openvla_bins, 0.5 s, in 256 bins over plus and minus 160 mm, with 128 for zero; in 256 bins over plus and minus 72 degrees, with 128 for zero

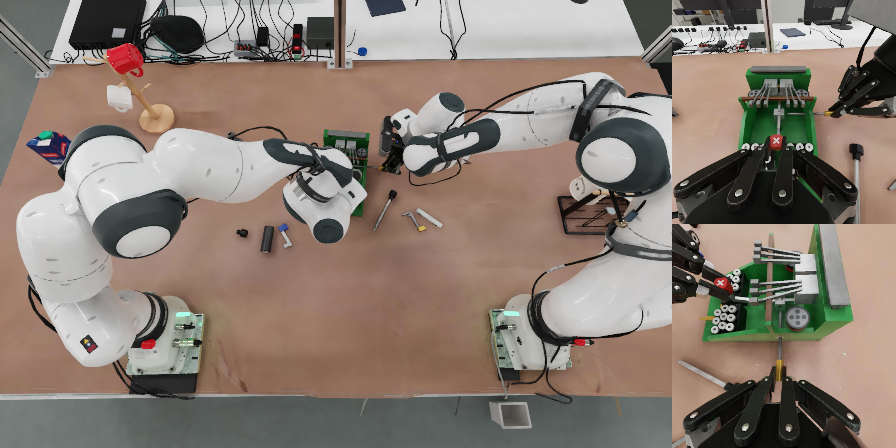R 167 -191 1145, -33 29 90, 11 -93 34, 13. L 18 -128 1088, 11 -42 90, 99 10 -7, 20. Camera 1054, -1 -35 -94

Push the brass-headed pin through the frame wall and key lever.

121 128 128 131 128 127 0 128 128 128 128 128 128 1
